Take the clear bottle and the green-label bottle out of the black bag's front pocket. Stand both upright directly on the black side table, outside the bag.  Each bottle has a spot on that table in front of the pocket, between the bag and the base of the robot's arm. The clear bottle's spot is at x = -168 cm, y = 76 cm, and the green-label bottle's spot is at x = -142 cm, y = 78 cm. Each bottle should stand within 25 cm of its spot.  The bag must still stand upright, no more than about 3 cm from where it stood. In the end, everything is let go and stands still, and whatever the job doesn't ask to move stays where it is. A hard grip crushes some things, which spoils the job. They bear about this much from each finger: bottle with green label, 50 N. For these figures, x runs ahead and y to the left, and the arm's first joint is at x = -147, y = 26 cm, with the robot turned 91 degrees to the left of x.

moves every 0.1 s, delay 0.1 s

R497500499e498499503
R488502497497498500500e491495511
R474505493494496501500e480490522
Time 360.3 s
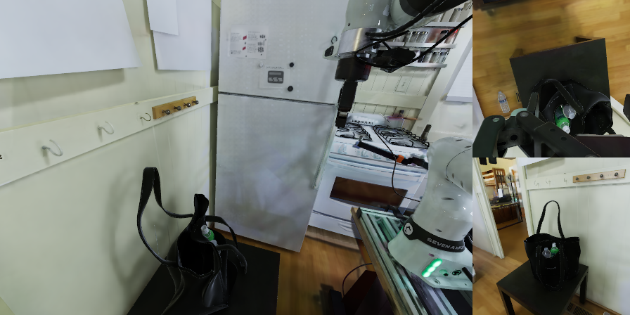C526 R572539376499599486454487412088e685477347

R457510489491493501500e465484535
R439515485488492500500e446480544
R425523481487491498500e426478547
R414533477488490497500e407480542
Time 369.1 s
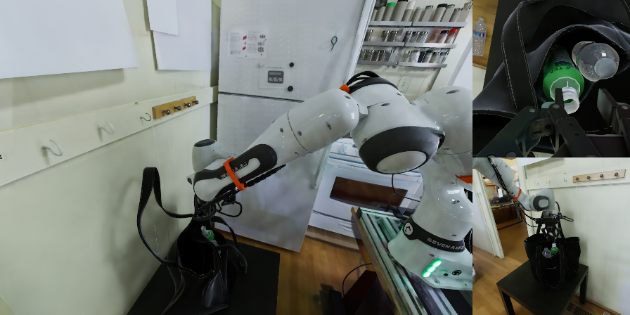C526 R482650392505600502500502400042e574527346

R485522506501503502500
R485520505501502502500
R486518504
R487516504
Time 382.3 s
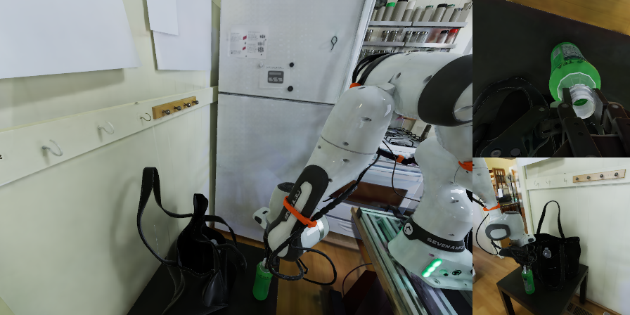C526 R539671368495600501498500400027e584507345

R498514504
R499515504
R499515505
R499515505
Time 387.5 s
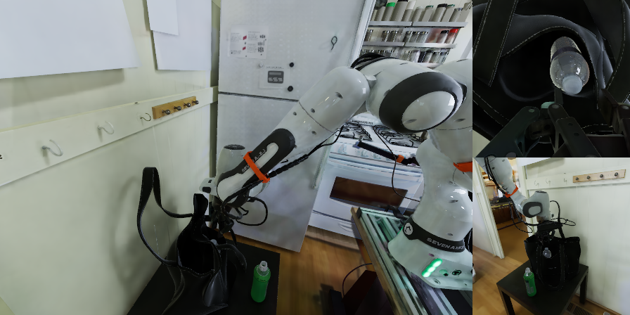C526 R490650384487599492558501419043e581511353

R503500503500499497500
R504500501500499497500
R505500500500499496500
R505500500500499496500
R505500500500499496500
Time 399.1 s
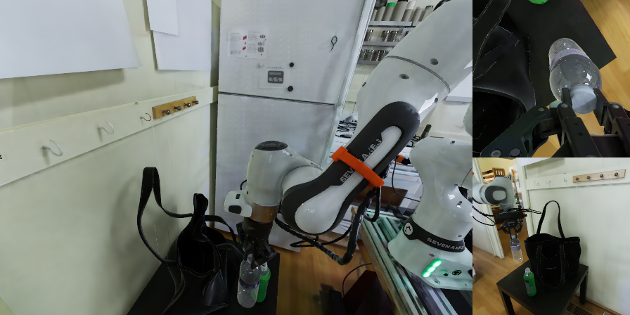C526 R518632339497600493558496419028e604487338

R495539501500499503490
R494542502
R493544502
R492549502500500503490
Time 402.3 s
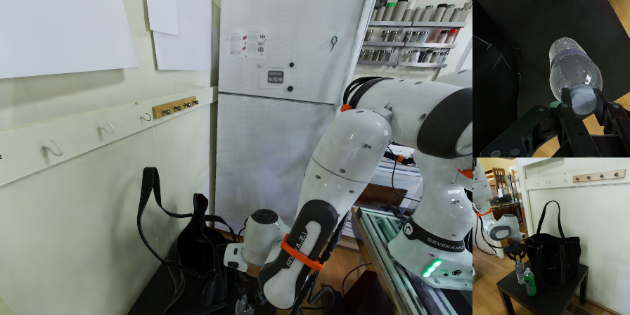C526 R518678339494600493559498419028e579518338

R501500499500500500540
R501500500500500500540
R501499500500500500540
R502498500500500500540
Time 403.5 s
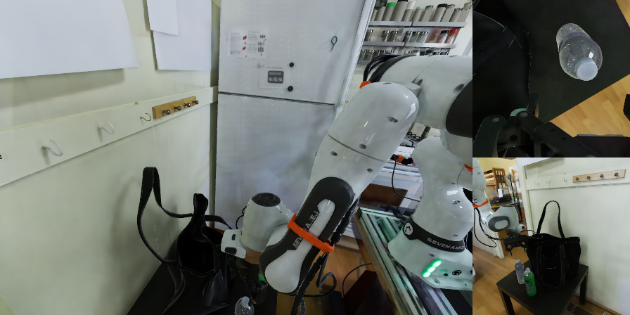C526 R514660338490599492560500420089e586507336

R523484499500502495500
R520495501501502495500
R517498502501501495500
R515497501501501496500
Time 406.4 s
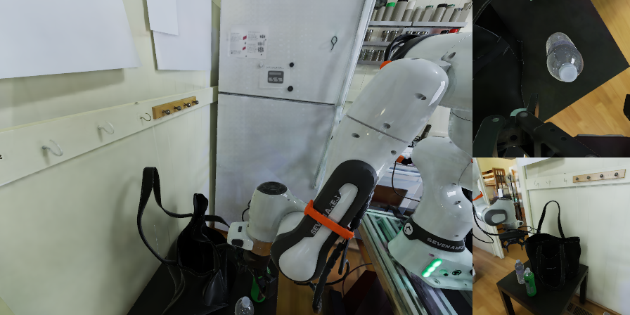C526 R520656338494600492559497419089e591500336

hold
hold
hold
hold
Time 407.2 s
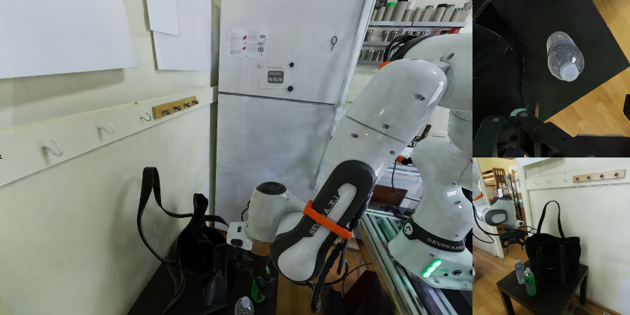C526 R519656338494600492559497419089e591501336

done
